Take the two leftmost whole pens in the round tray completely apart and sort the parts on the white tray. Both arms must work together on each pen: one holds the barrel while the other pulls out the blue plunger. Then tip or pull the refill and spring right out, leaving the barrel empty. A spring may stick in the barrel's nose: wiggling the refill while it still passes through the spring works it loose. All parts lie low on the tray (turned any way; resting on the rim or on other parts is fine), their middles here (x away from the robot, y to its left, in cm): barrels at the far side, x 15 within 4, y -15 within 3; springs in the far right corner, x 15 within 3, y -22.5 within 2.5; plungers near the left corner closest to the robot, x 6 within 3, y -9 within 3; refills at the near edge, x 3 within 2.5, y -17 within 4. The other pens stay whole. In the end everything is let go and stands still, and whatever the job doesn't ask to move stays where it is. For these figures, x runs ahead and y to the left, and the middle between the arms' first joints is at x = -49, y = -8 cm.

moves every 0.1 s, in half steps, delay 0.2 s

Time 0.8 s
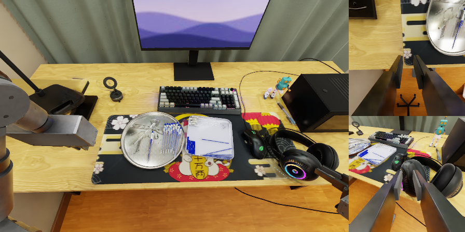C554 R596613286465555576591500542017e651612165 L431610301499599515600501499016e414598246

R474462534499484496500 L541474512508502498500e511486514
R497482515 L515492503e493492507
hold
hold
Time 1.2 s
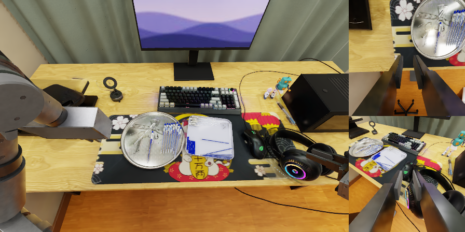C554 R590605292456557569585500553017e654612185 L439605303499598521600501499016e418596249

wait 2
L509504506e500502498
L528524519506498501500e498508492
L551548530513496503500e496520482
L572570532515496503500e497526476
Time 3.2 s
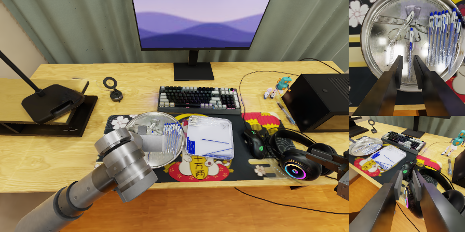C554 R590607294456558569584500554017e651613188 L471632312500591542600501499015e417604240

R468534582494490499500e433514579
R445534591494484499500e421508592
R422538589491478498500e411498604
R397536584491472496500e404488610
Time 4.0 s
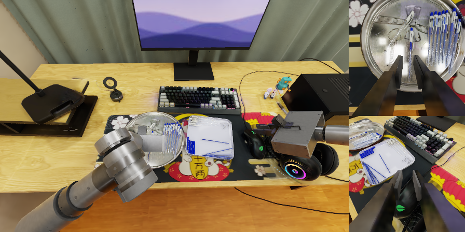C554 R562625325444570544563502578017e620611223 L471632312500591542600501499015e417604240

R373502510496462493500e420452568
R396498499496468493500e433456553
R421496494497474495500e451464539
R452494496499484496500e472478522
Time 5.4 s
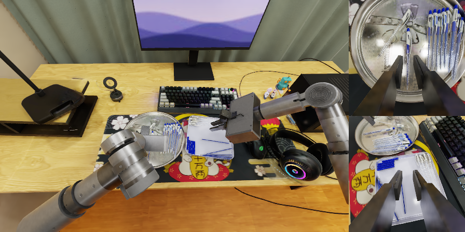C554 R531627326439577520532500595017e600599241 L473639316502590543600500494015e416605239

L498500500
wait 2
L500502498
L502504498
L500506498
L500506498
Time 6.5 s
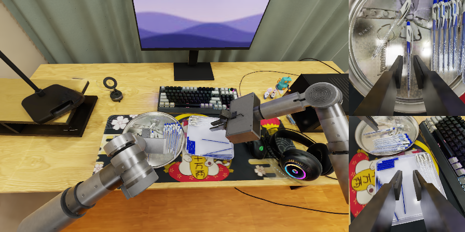C554 R531627326439577520532500595017e600599241 L473641315502591542600500494015e415606238

L500504500e511504494
L504506497
L502506500
L500506500
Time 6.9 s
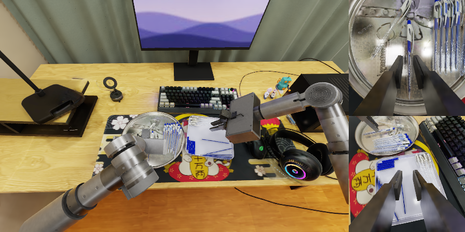C554 R531627326439577520532500595017e600599241 L472642315502591542600501494015e415606237

L500504500
L500504500
L500504500
L500506498
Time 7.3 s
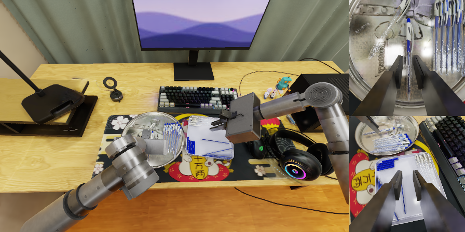C554 R531627326439577520532500595017e600599241 L473643315502591542600500494015e415607237

L500504498
L502504500
L500506500
L500506500
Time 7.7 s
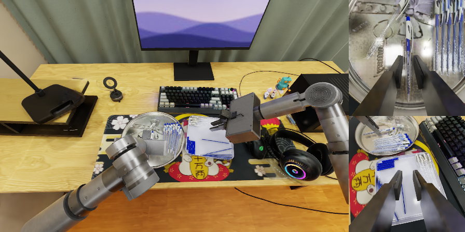C554 R531627326439577520532500595017e600599241 L473644315503591542600500494015e415607236

L500504500
L500500500
hold
L500500498
L500498498
hold
L500502502
L501504506
L501502504500500500489
L500502502500500500489
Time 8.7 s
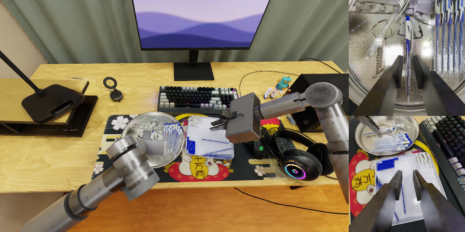C554 R531627326439577520532500595017e600599241 L473644315503590543600500494015e415607236

hold
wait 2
L500486500
L500468500
L505466503504512501500
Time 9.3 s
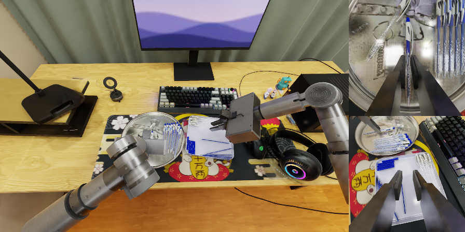C554 R531627326439577520532500595017e600599241 L472644315502591542600501494008e415607237

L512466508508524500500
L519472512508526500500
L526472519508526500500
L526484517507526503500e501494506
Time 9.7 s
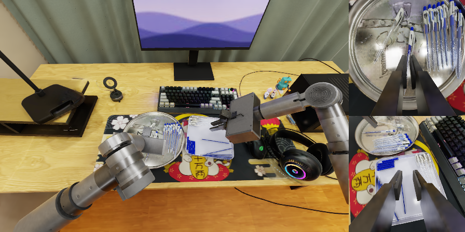C554 R531627326439577520532500595017e600599241 L475637316508589545598501480001e413605239

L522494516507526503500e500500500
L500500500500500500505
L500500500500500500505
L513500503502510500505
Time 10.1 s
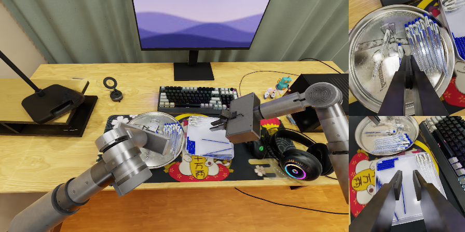C554 R531627326439577520532500595017e600599241 L478634319513587547595504468000e413604240

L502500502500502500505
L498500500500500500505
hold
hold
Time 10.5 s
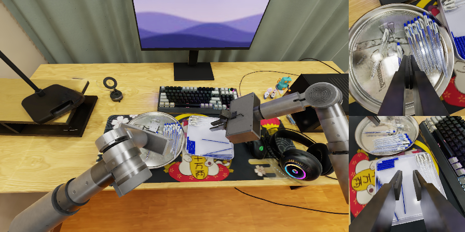C554 R531627326439577520532500595017e600599241 L480634319515587547593503464000e413604240

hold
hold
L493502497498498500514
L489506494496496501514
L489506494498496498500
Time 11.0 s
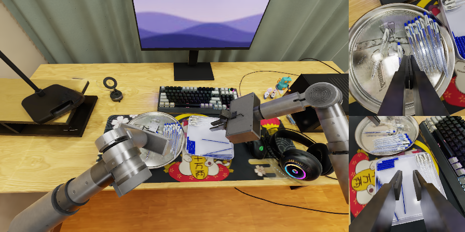C554 R531627326439577520532500595017e600599241 L480635319515587546593503464011e412604240

L491506496498496498500
L491508496496496501500e508508490
L493508495e508508490
L497508495498498498500
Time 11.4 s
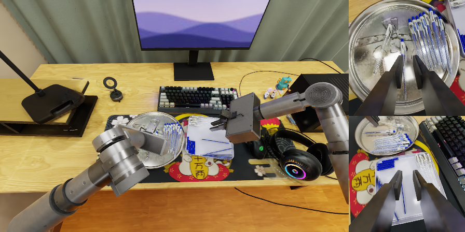C554 R531627326439577520532500595017e600599241 L477636318513588545594503467014e412605239

L493508495498496498500
L493506497
L495506497498498500500
L495506497
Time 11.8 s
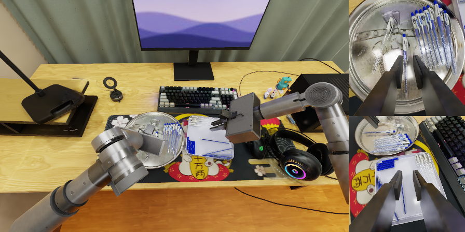C554 R531627326439577520532500595017e600599241 L476637317513589544595501469014e413606238

L498506498498498500500
L498504498
L498502498498498498500
L498504498
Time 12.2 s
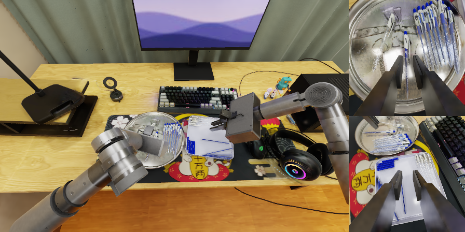C554 R531627326439577520532500595017e600599241 L475638317512589543595501470014e413606237

L498504498
L498504498
L498504498498498500500
L498504498
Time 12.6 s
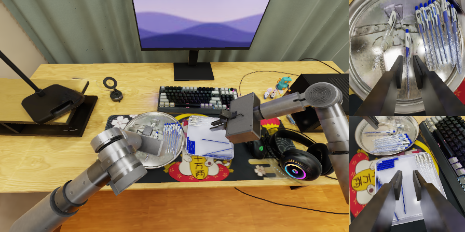C554 R531627326439577520532500595017e600599241 L475639316512590542596501471014e412606237

L498504498
L498504498498498500500
L498504498
L498504498
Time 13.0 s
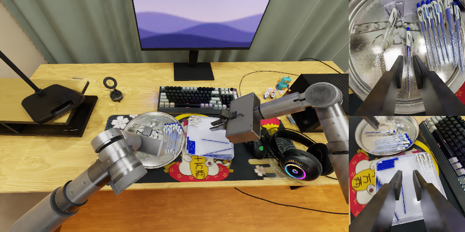C554 R531627326439577520532500595017e600599241 L474640316511590541596501472014e412606237

L498504498
hold
hold
hold
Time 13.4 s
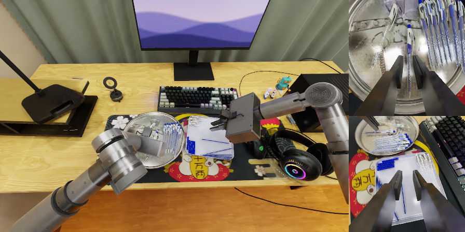C554 R531627326439577520532500595017e600599241 L474640316511591541596501472014e413606237

hold
L502502500
L502502500498498498500
L502504500
L502504502
L502504500
L502504500
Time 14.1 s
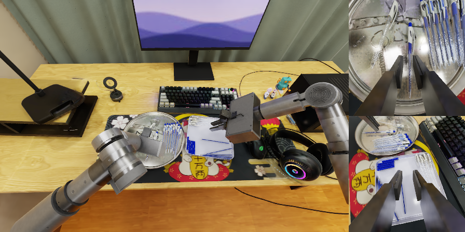C554 R531627326439577520532500595017e600599241 L473641316511591540596500473014e413607237

L502506498
L502506498
L502504500
L500504500
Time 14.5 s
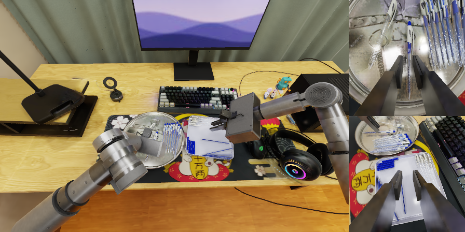C554 R531627326439577520532500595017e600599241 L474642316511591540596500473014e413607236

L500506500
L502506500
L502506498
L502506498
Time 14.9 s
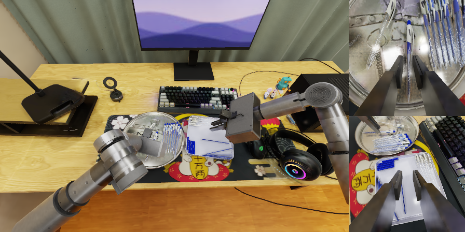C554 R531627326439577520532500595017e600599241 L474643316511591540596500473014e413607236

L500506500
L500506500
L500504500
L502504498
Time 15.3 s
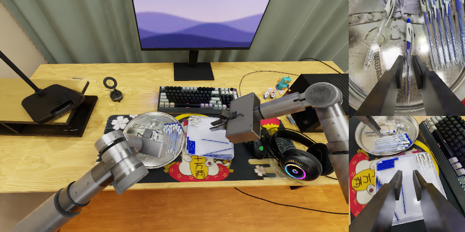C554 R531627326439577520532500595017e600599241 L474644316512591540596500473014e413607236

L502506498
L500506500
L500500500
hold
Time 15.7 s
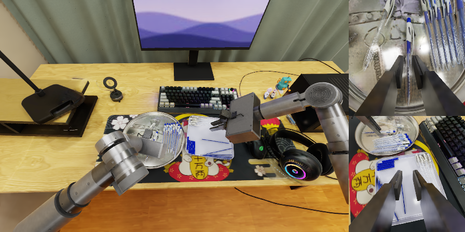C554 R531627326439577520532500595017e600599241 L474644316512591541596500473014e413607235

hold
L500498500
L500496498
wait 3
L502502500
L502504498
hold
L500502500500500500490
L500502500500500500490
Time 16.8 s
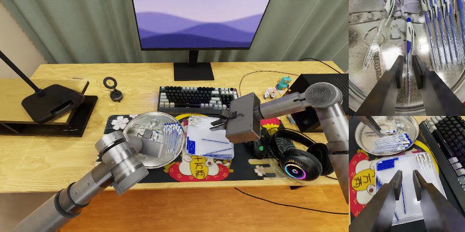C554 R531627326439577520532500595017e600599241 L474644316511591540596500473014e413607235

hold
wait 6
L500484500
L500468500
L507464505504512499500
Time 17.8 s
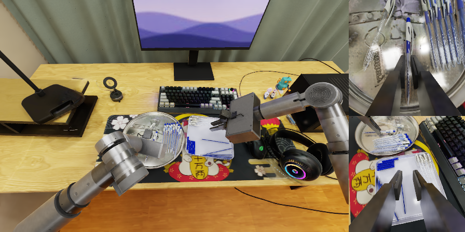C554 R531627326439577520532500595017e600599241 L474644315511591540596500473007e412607236

L512464508508522500500
L517468513508522500500
L526470519508522500500
L526482519508524500500
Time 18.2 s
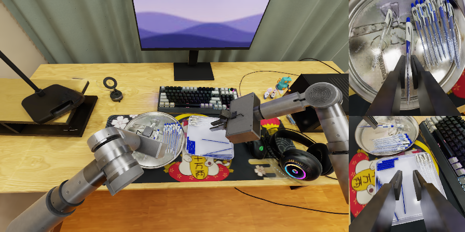C554 R531627326439577520532500595016e600599241 L476637316516590541592501461007e411605238

L524492518508524500500
L519498514508522500500
L519498514508522500500
L519500514508522500500
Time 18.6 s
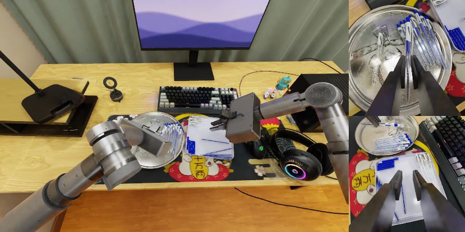C554 R531627326439577520532500595017e600599241 L482634319525587543584504445007e408603241

L519500514508524500500
L519500514506524501500
L519498514506522501500e499494506
L519496514508522500500e501496504
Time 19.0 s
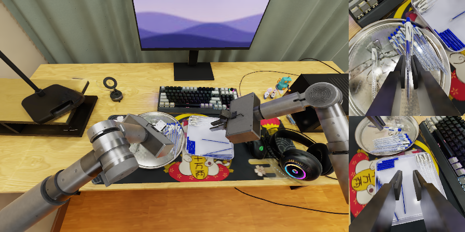C554 R531627326439577520532500595016e600599241 L487635322533585542572507431007e406601243

L521498514508522500500
L521498514508524500500
L520498516508524500500
L520498516506522501500
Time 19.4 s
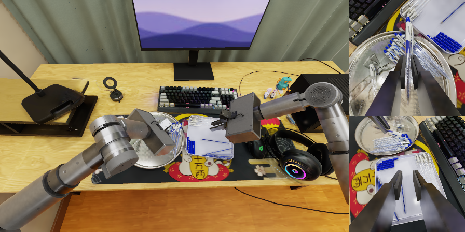C554 R531627326439577520532500595017e600599241 L492634325540582541558512419007e405599245

L519498514506522501500
L520496516508522500500e504490509
L520498516508522500500e508490511
L523498514506522499500
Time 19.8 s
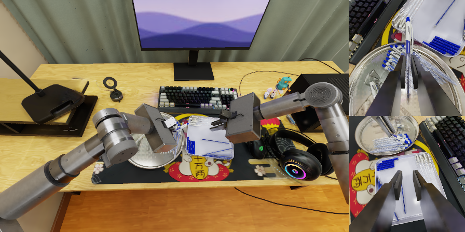C554 R531627326439577520532500595017e600599241 L496635328546580537542517411007e404596248

L521496512506520501500
L512496510506512501500
L512496508504512499500
L512500510504516501500
